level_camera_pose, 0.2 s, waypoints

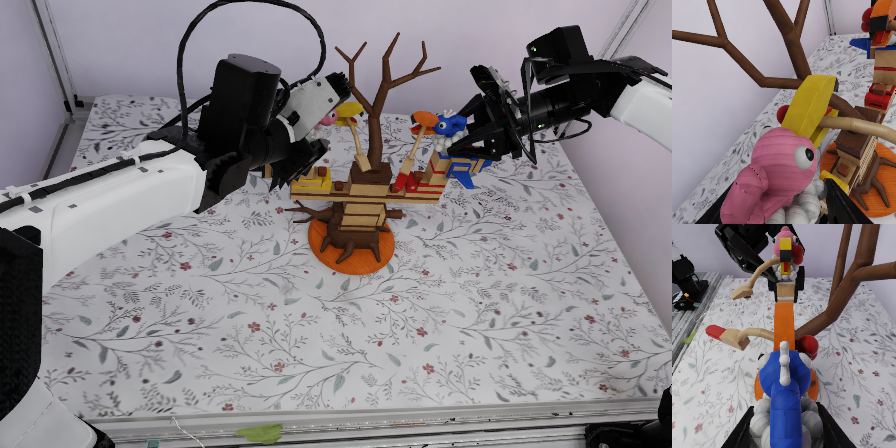R 248 443 552, -88 47 -10, -11 1 99, 42. L 31 437 531, 52 39 76, 65 39 -65, 58. Camera 699, 12 77 63, 99 -15 0
R562611388412547490489501599042 L508609383552539576565539435058

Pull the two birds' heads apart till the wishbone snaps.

R563610388413548491490500600038 L507610383552540575565539435053
